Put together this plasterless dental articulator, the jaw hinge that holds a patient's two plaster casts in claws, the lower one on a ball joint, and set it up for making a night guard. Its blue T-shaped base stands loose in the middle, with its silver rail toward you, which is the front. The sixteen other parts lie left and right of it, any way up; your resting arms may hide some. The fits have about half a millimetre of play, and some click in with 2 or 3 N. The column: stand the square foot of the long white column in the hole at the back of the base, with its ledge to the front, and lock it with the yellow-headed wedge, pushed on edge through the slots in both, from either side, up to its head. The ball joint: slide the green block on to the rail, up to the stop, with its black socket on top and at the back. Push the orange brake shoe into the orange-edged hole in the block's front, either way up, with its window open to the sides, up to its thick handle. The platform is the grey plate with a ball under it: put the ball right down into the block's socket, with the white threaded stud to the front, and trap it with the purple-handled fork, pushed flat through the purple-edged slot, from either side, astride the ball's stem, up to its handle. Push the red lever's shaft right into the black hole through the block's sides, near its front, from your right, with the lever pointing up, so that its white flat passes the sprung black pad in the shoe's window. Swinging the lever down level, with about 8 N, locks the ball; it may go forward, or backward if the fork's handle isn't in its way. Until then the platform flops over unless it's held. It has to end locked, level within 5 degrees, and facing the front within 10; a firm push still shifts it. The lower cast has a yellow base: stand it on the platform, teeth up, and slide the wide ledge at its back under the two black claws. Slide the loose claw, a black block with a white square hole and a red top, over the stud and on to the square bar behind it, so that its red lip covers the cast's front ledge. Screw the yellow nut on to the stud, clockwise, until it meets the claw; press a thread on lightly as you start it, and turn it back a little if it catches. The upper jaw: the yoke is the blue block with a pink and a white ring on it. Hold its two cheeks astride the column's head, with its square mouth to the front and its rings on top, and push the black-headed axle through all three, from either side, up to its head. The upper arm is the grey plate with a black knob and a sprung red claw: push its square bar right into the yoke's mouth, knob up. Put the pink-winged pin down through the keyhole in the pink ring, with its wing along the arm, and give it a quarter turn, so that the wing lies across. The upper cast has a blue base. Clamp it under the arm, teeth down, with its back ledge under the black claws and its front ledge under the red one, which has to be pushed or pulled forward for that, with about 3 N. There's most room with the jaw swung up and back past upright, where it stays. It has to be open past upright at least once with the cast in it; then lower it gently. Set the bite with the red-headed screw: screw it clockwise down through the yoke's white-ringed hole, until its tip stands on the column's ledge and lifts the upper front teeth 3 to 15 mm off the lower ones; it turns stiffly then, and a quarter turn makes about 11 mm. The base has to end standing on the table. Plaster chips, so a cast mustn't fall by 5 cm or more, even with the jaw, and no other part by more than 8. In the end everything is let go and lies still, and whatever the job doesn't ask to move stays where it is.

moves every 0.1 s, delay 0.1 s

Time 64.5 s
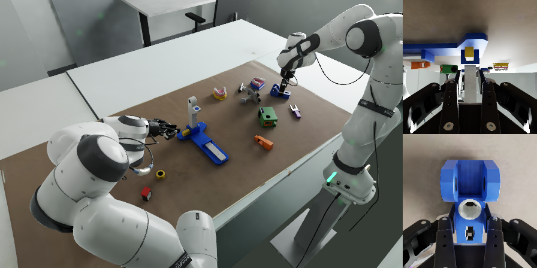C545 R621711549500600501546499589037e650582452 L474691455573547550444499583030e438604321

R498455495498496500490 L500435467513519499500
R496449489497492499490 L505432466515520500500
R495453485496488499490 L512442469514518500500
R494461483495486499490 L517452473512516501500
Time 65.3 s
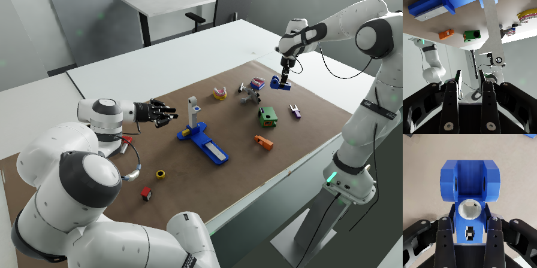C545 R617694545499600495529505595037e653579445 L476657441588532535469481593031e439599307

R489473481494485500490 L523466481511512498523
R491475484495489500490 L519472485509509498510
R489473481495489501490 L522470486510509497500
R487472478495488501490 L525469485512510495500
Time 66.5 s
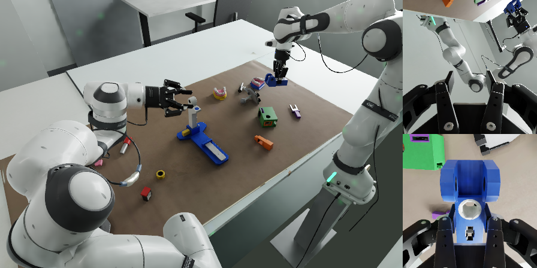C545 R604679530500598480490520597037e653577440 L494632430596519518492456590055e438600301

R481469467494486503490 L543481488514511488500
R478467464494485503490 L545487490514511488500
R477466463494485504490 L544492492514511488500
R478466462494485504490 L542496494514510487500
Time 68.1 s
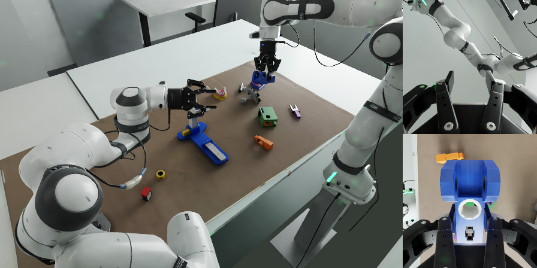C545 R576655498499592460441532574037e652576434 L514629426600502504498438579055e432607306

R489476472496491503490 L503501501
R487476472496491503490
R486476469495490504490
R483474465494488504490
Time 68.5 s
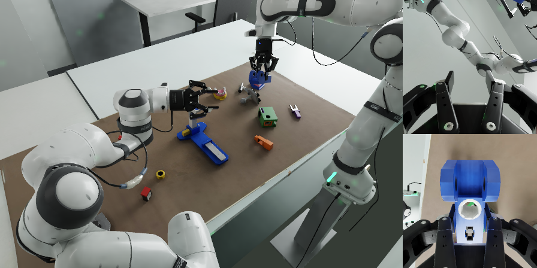C545 R570650489499590456431531566037e652576434 L516630426600500504497438578055e432607307

R489479473496491503490
R487478472496491503490
R485478470495490504490
R482476466494488505490
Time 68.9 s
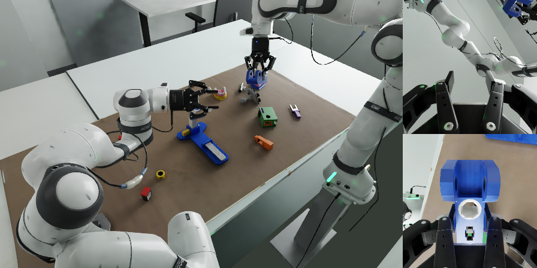C545 R564644481499588452423530556037e651576433 L516630426600500504497438578055e432607307

R487481475495491503490
R486481474495491503490
R484481472494490504490
R480479468493488505490
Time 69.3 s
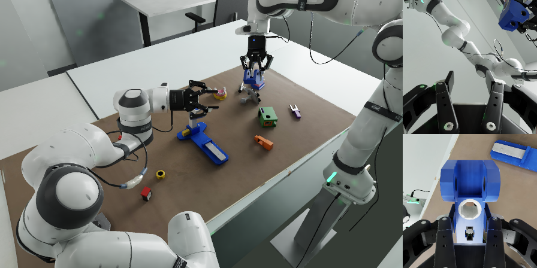C545 R558639472498585448416526547037e650576432 L516630426600500504497438578055e432607307

R485484476495491503490
R484483475495490503490
R482482472494489504490
R480480468493488505490
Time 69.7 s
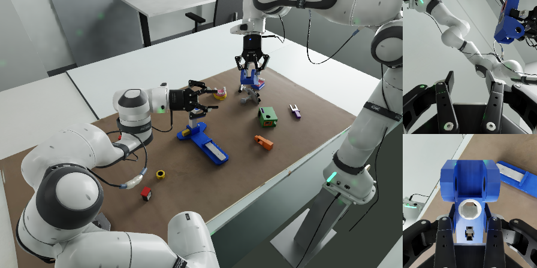C545 R552635463498583444409522536037e648577433 L515629426600500505497438578055e432607307

R478480465493486507490
R478480463493486507490
R480482467494487507490
R481483466493486508490
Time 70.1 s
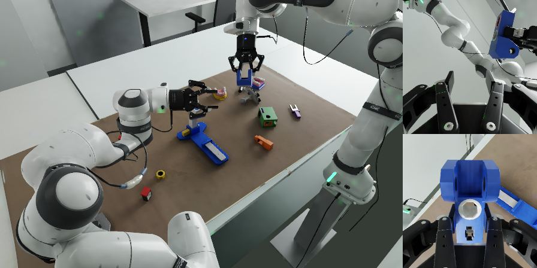C545 R544630453498578438404515522037e645577433 L515629426600500505497438578055e432607307

R480483465492485509490
R484486471493487507490
R484487469493487508490
R483487466492485510490
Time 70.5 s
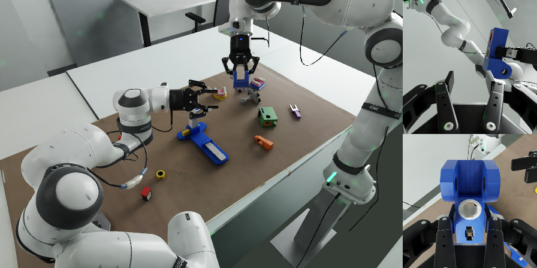C545 R537626442498574433400505508037e643578434 L516629426600500504497438578055e432607307

R488490474494488507490
R489492474494488508490
R489493475493488509490
R491493478494490508490
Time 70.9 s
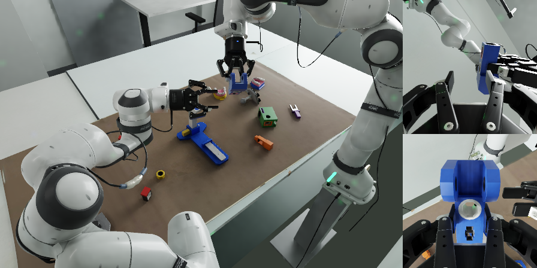C545 R532624435499570428400495496037e640579434 L516629426600500505497438578055e432607307

R492496480494490508490
R493497481495491508490
R493498483495491508490
R495499485496493507490
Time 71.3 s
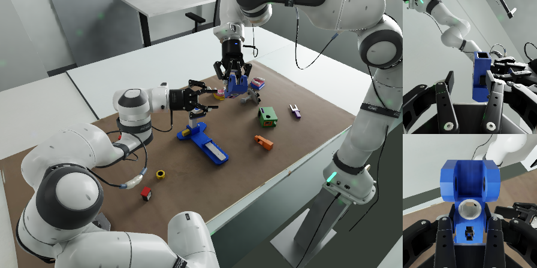C545 R529622428500564423403482485037e638580435 L516629426600500505497438578055e432607307

R496501487498496504490
R498502488
R499503488
R500504487
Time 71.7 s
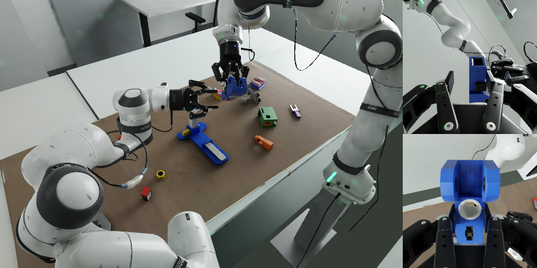C545 R527622425500562422405475481037e637580435 L516629426600501505497438578055e432607307

R501505487
R502504489
R503503492
R504501494
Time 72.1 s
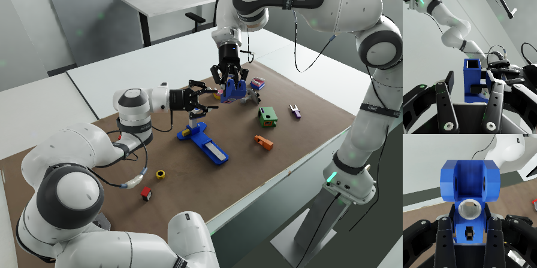C545 R526623423500562422405475480037e637580435 L516629426600501504497438578055e432607307

R504500496
R504500496
R504499498
R504499499
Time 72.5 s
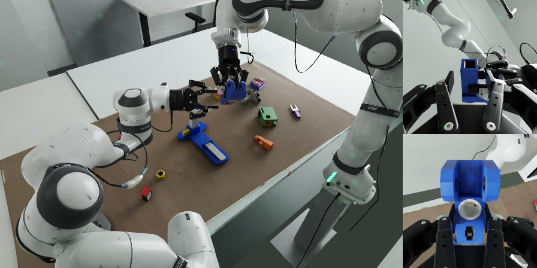C545 R526624422501562421405476480037e637580434 L516629426600501504497438578055e432607307

R503498500
R502498500
hold
hold
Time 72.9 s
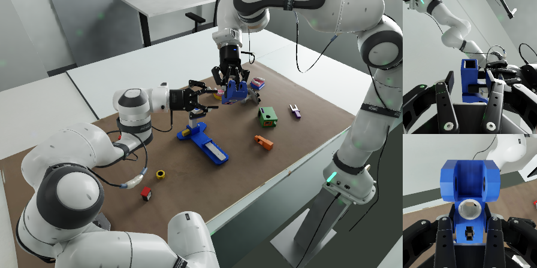C545 R527624421501562422405476480037e638580434 L516629426600501504497438578055e432607307

hold
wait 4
L507500500
L515501500
L515501500
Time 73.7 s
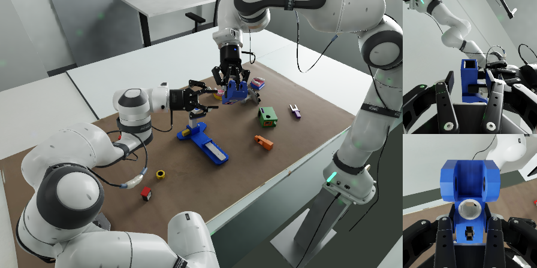C545 R527624421500562422405477481037e639579433 L516629426600501504497438578055e432607307

L519503501
L520505502
L520505503499499499500
L517505503
